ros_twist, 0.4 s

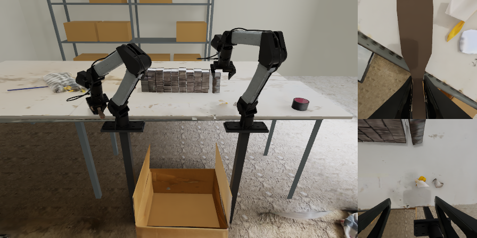R 238 -209 183, 36 0 -93, 1 -100 1, 85. L 99 460 36, 27 17 -95, 56 -83 1, 24. Camera -908 30 560, 87 0 -49, 0 -100 0

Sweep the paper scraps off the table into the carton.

right_twist: {linear: {x: 0.000, y: 0.000, z: 0.000}, angular: {x: 0.00, y: 0.00, z: 0.00}}
right_gripper: {position: 0.085}
left_twist: {linear: {x: 0.004, y: 0.003, z: -0.017}, angular: {x: 0.04, y: -0.01, z: 0.00}}
left_gripper: {position: 0.000}
